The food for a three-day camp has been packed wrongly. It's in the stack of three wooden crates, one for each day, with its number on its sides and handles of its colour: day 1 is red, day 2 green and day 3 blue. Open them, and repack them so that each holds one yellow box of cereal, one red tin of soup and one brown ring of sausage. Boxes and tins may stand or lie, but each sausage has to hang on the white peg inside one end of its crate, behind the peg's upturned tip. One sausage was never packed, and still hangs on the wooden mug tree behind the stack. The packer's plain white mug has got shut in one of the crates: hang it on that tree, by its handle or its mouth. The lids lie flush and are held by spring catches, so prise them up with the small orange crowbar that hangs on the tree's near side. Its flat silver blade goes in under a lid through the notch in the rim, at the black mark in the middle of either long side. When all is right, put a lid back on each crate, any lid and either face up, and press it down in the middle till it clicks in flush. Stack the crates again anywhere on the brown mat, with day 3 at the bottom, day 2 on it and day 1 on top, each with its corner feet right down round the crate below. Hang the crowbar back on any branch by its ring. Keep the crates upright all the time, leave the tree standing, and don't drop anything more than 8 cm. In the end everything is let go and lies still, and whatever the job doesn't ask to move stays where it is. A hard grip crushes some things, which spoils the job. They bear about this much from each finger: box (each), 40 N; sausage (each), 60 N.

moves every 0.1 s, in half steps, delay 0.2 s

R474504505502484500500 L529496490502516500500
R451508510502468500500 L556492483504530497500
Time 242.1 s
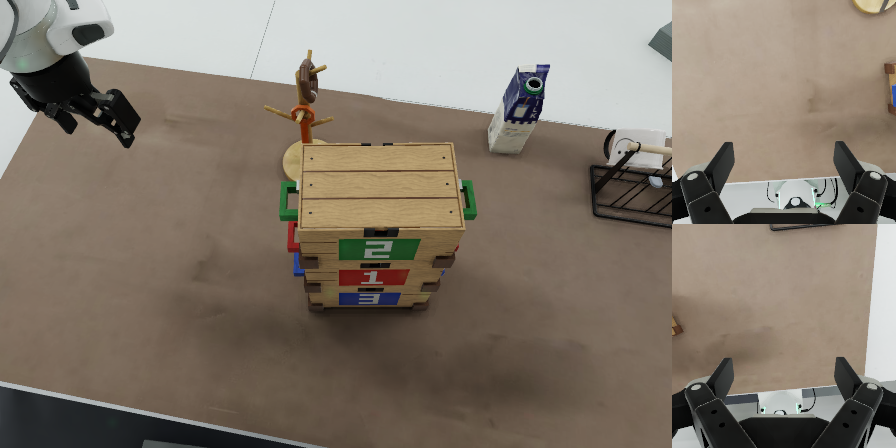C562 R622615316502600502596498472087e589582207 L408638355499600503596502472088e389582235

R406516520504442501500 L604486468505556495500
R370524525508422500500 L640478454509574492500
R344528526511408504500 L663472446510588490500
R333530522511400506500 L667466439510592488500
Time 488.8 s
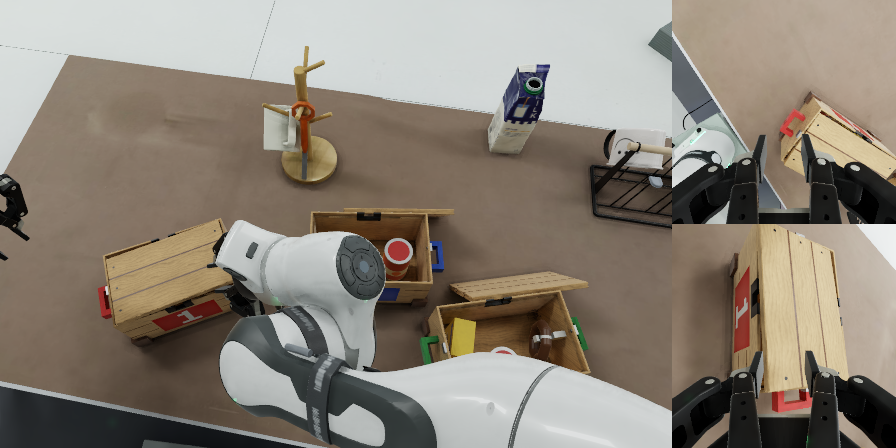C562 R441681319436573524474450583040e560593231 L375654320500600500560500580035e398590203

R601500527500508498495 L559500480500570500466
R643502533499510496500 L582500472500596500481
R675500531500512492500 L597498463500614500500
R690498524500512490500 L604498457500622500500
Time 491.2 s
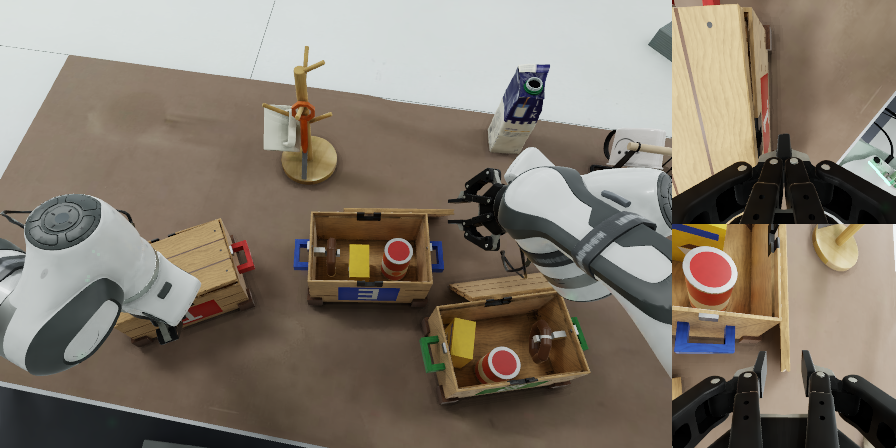C562 R544687352450578538504458591034e582585222 L426690304501600500534500406000e371591201

R504502501503498495500 L500498508
R504504497 L500498508
R504504497 L497496507
R504504497 L498498502
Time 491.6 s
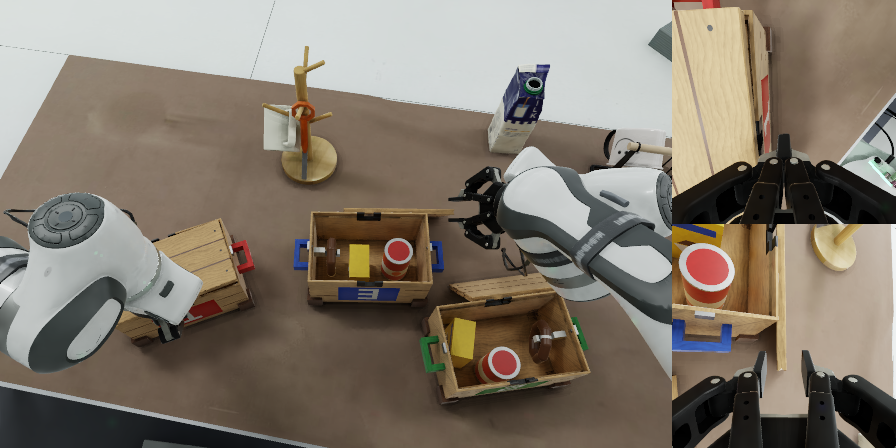C562 R544687352451578539503457590034e582585222 L427690304501600500534500406000e372590202

R506504497 L498498500
R505504495
R505504495 L497498496
R503504495 L497498496
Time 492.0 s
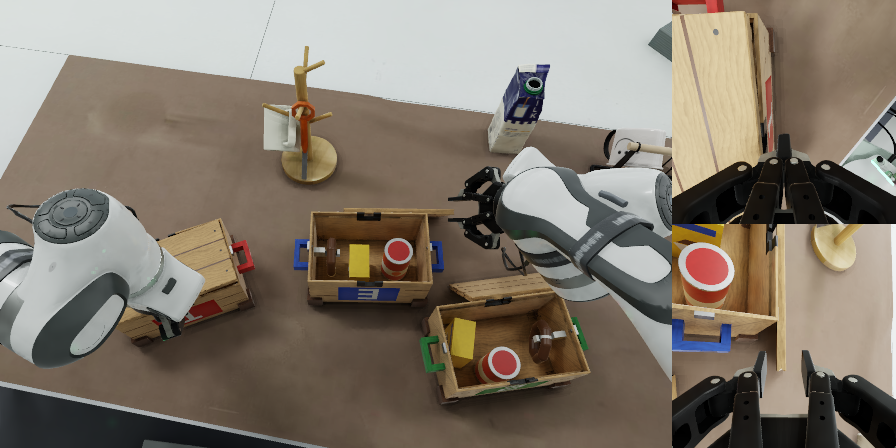C562 R544687352451578539503456590034e582585222 L427690305500600500533500406000e372589203

R503502495 L497498496
L497498496
L497498496
L497498496
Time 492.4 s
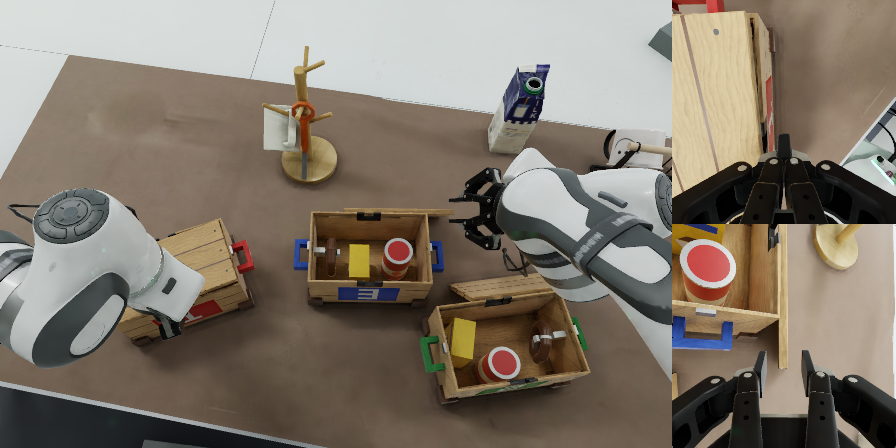C562 R544687352451578539503457590034e582585222 L427690305500600500533500406000e372589203

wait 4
L497498505
L496500511
L495500515
L494500520
L492502522
L492504524
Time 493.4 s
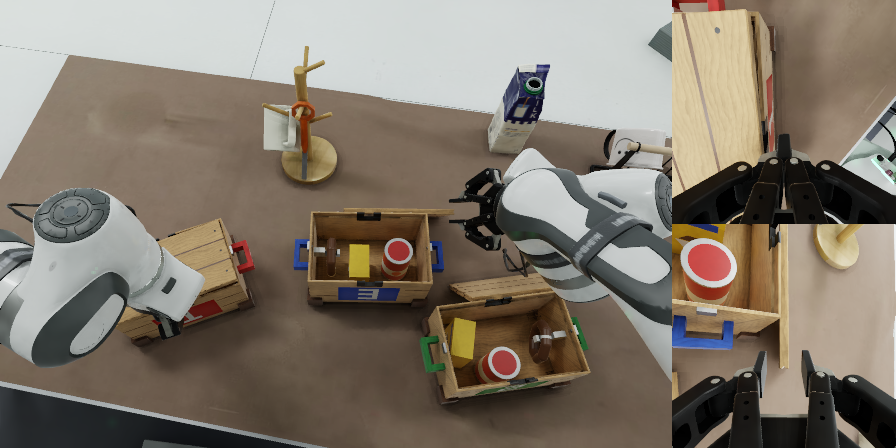C562 R544688352451578539502457590034e582585222 L426690305499600500533500406000e373589203

L492506524
L494508524
L496510521
L498510519
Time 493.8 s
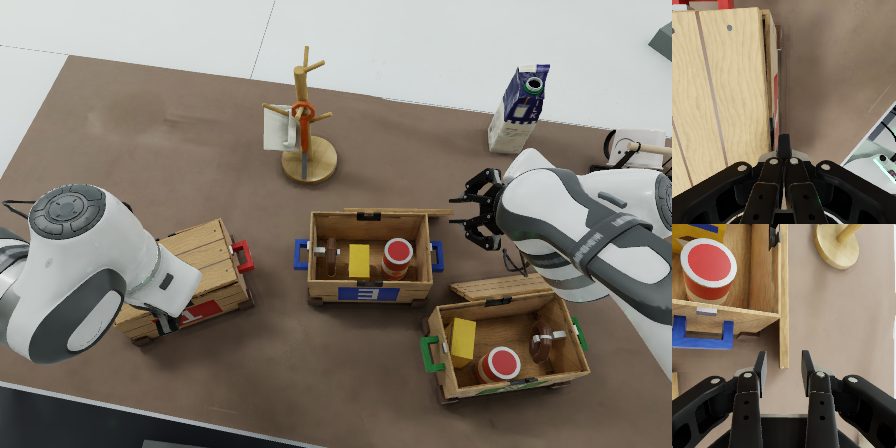C562 R544687352451578539502457590034e582585222 L425689307499600501534501406000e373589203

L500510518
L499510516
L502508510
L503508504
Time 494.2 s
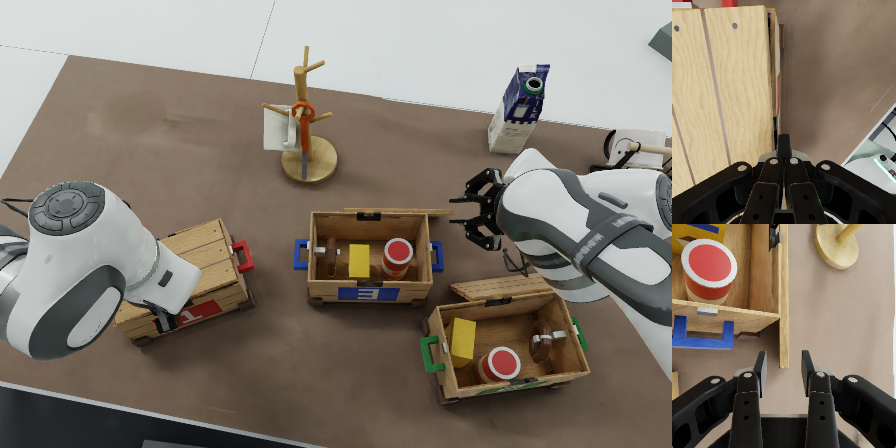C562 R544687352451578539502457590034e582585222 L425689307499600501534501406000e373589204

L504508501
L502508500
L502508500
L502508500
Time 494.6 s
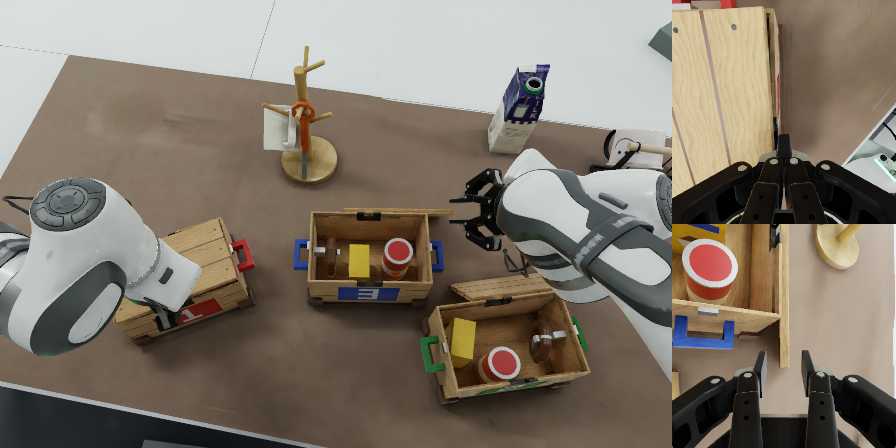C562 R545687352451578539502457590034e582585222 L425689308499600500534500406000e373589205

L502508500
L502508500
L502508500
L502508500
L502508500
L502508500
L502508500
L502508500
L502508500
L506502497
L507498495
L509502492
L510508488
L508512490
L508514490
L506514497
L504514501
L503512506
L502512510
L500512512
L499512515
L499512515
L499512515
L500506508
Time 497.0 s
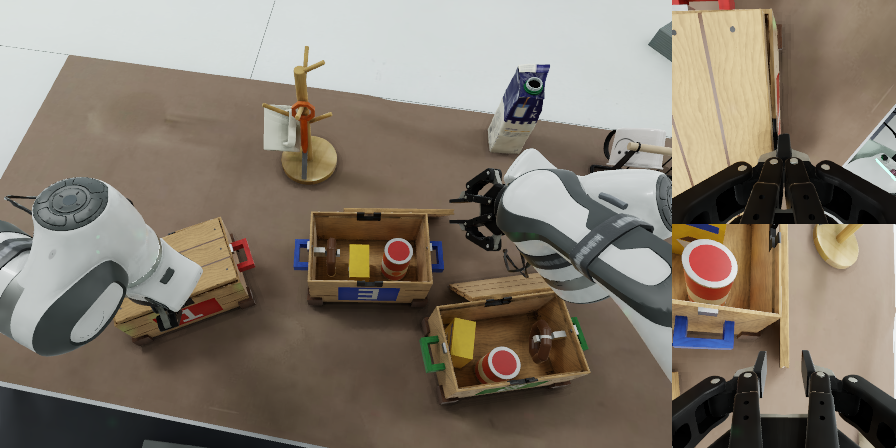C562 R545687352451578539503457590034e582585222 L425690309499600500533500406000e374588206

L500500500
hold
hold
hold
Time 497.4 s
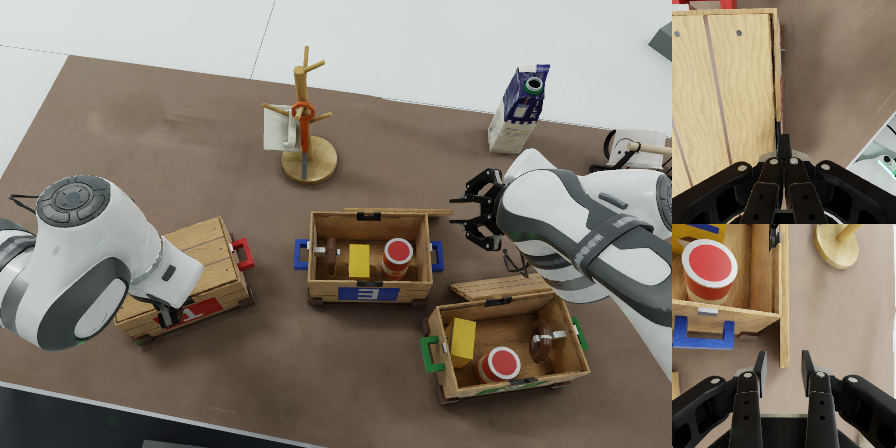C562 R544687352451578539503457590034e582585222 L425691309499600500533500406000e375588207

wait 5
R491512508 L502494498
R482526514 L503490495
R476538521 L502480500
R473548528 L499470504
R472550536 L491466528
R473546540 L482464552
R479532539 L471472569
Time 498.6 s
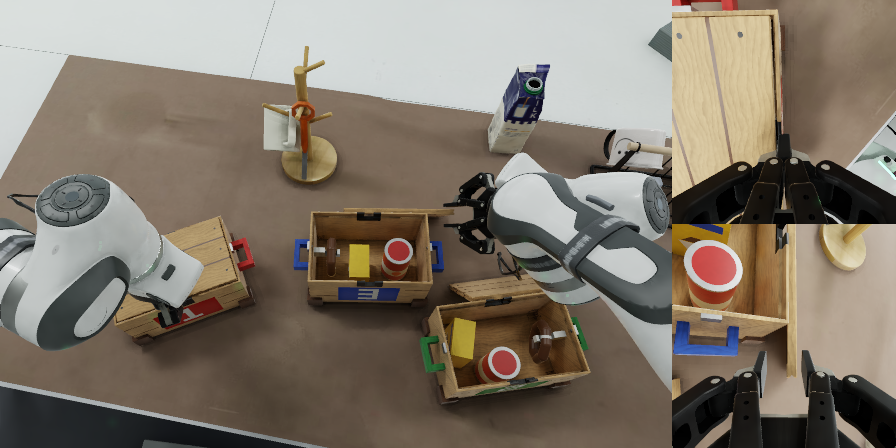C562 R542691351451579538502458591034e582586224 L425690310500600500533500406000e375587207

R484520534 L468482578
R491510528 L475494572
R492504524 L482502565494500503500
R494504522 L493506546
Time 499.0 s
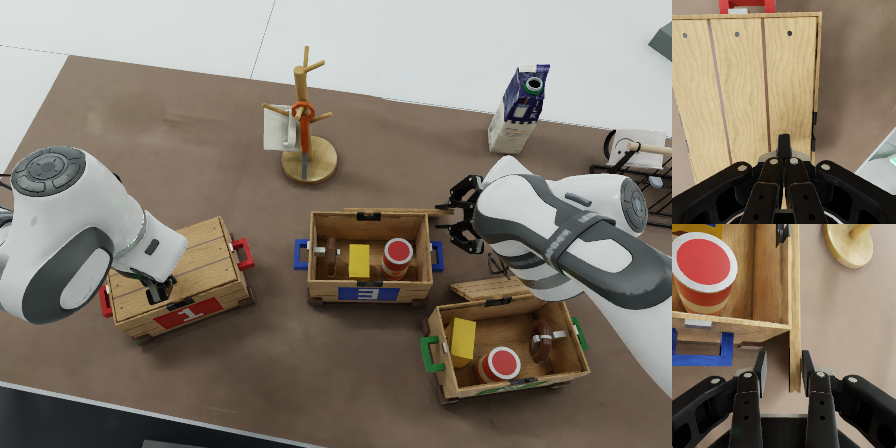C562 R540695353451579537502459591034e582588229 L421686319501600502534501406000e376586211

R494504520 L498506531
R495506517 L501506516
R496506513 L502504508
R500504508 L501502504
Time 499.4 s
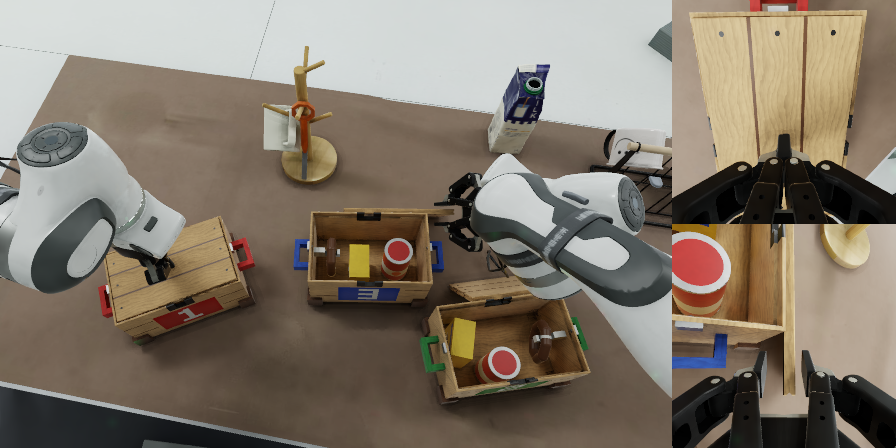C562 R539695355452579538502458591034e582588230 L419688326501600500534500406000e379584218

R501500504 L500502502
L500504502
R502496500 L500506500
R502496498 L500508500
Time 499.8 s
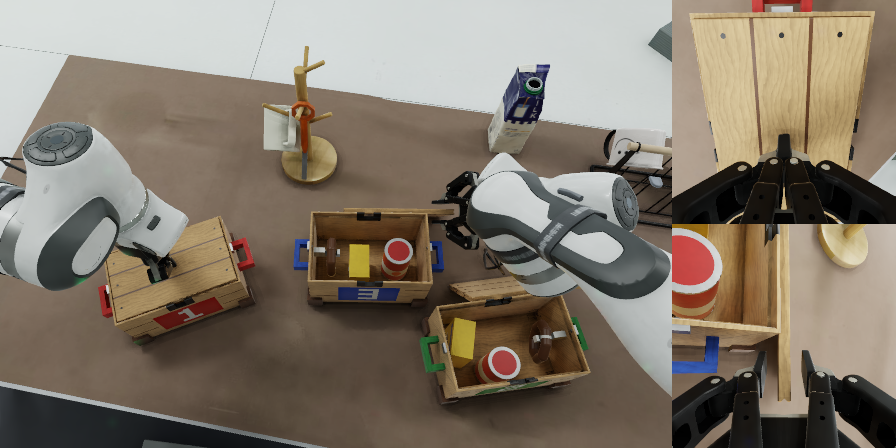C562 R539696356451578539503457590034e582589231 L419689326501600500534499406000e379584220

R502498498 L500508498
R501498496 L500510498
R501498496 L497508496
R501498496 L497506496
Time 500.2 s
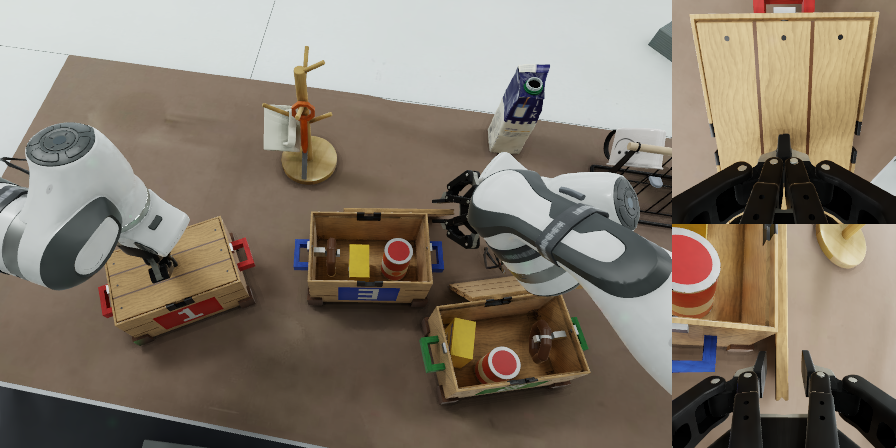C562 R539696357451578539503457590034e582589232 L419690327501600500534500406000e380584221

R501498496 L497506494
R501498496 L497506494
R499498496 L497506494
R499498496 L497506494
R499498496 L497506494
R501498496 L497506494
R501498496 L499506494
R501498496 L499506494
R501498496 L499506494
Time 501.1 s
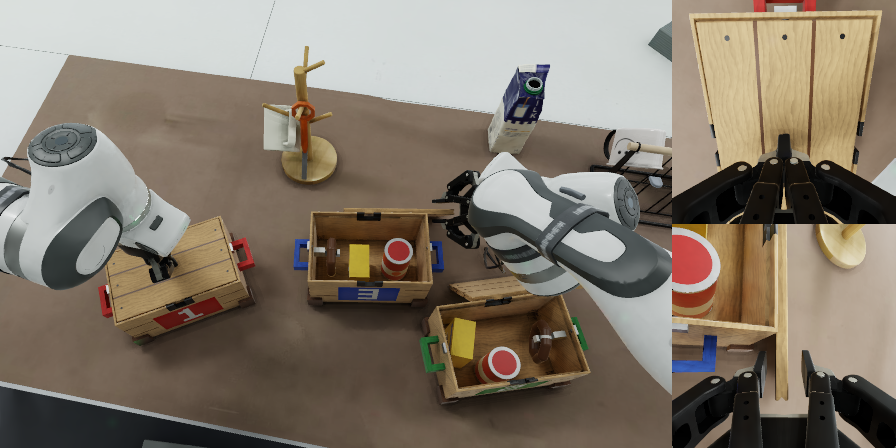C562 R539696357451578539503457590034e582589232 L419691327501600500534500406000e380584221

R501498496 L499506494
R501500496 L499506494
R501500496 L499506494
R501502496 L499506494
R501502496 L499506494
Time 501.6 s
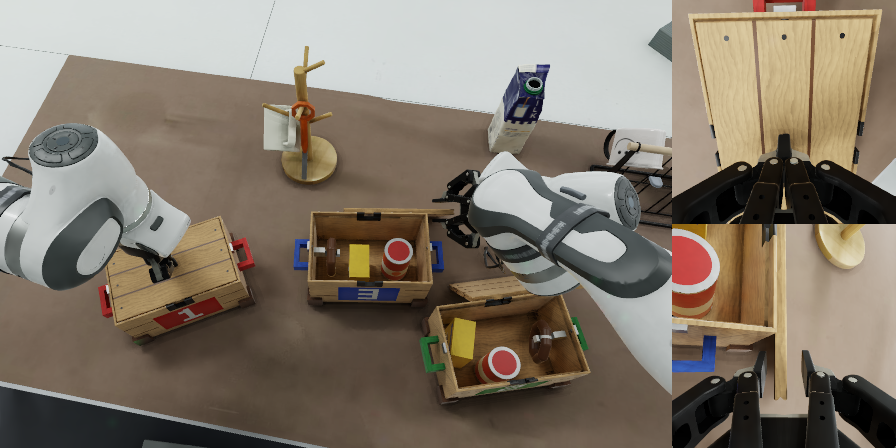C562 R539696357451578539503456590034e582589231 L419691327500600500533500406000e380584221

R501502496498500498466 L499480494
R501502496500500498466 L499452494
R502500498500500498468 L499434494
R502500500500500498486 L501416496
R500500500500500498489 L502422498
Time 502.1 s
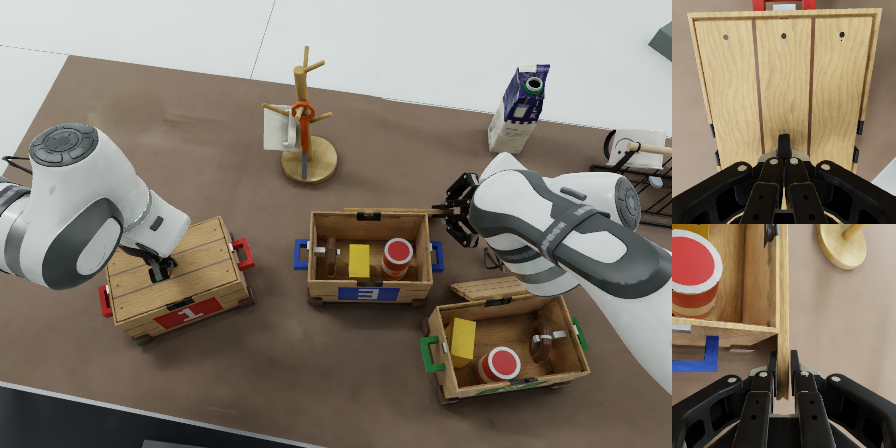C562 R539696356451578539503457590012e582589231 L419690327500600500533500406000e380584221

R500500500500500498489 L502436498
R500500500500500498489 L501454496
L501464494
R502484508 L501468494
